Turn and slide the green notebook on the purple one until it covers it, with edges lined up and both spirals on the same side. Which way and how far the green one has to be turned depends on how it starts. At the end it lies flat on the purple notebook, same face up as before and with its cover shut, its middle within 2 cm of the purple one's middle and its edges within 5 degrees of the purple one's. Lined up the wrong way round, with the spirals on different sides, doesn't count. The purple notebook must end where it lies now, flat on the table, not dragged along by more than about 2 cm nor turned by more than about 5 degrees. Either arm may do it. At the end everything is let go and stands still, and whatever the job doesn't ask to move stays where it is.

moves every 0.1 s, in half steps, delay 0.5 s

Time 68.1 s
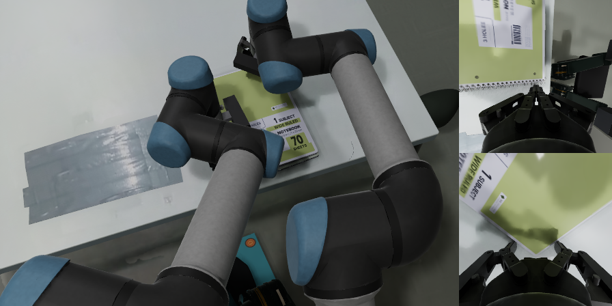C564 R523785442507599515409500541085 L495780373517596477533473410001

hold
hold
hold
hold
R502496509 L489496496
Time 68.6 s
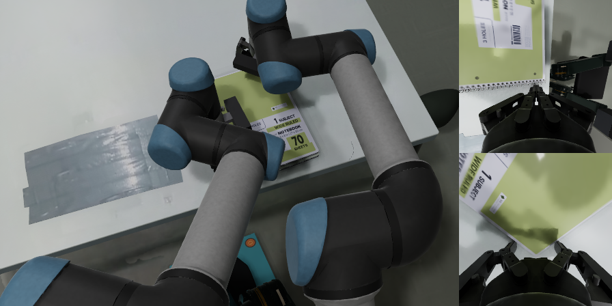C564 R523785442507599515408500540085 L496780372518596478533473410001

R507492518 L477494492
R515476527 L460480486
R524464535 L442468481
R538444536 L420448473504500503540
R550430536 L404432468505500505540
R570416527 L382418458510500510540
R585406522 L364408452514498513540
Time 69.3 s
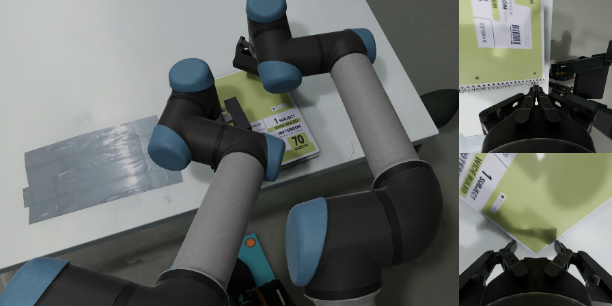C564 R522784442507599516408500539085 L496780372518596478533473410001

R597408512 L355408449517498515540
R607408506 L349412446519498518540
R604418501 L357424449519500518540
R600430498 L366434453519500518540
R576452498 L401454465514500513540
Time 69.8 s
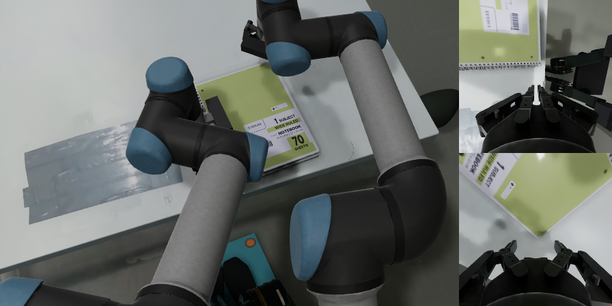C564 R528775447507599516408500539085 L485772368516597480533476409017

R553470498 L431472477511500508529
R533484500 L458484486505500505513
R520492500 L475494493
R514496501 L482498497
R510498500 L488500500
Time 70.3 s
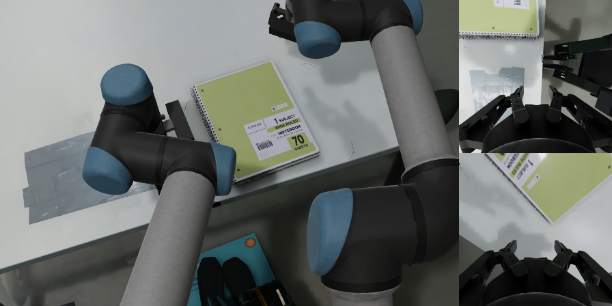C564 R541762447507599516408500539085 L465759360508599490535487407064

R508498501 L490500500
R506500501 L494500499
hold
hold
hold
